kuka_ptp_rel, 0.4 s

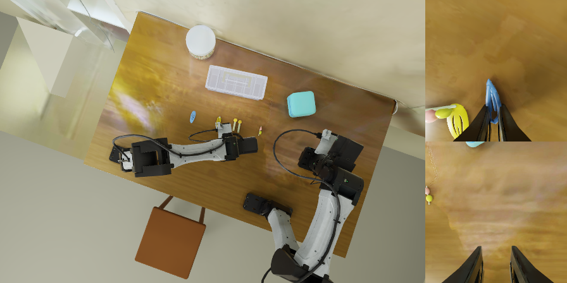R joints -6 73 68 -71 -2 -6, 249 -318 178, 25 1 -97, 1 -100 -1, 27. L joints -63 120 85 -55 0 -91, 176 -47 13, 0 0 -100, 47 -88 0, 11. Camera 157 -3 942, 3 2 -100, 34 -94 -1

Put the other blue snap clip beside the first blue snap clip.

R: GRIP(27.3)
L: PTP_REL {A1 0.76, A2 -0.75, A3 5.62, A4 -7.43, A5 -0.05, A6 2.08}
L: GRIP(7.9)
